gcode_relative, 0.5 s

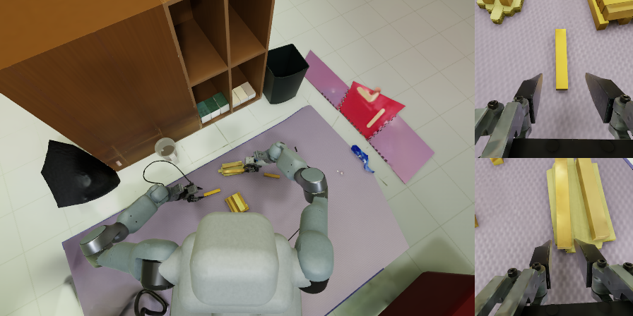R 504 -31 45, -7 57 -82, 99 11 0, 26. L 354 205 68, 21 -60 -77, -94 -34 0, 46. Camera 30 -10 1505, 35 1 -94, 2 -100 -1

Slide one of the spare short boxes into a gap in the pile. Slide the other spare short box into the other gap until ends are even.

T1 G91 G1 X-10.7 Y-64.4 Z13.0 A1.4 B0.1 C-4.5 S33.0
T2 G91 G1 X0.0 Y0.0 Z0.0 A0.0 B0.0 C0.0 S45.4
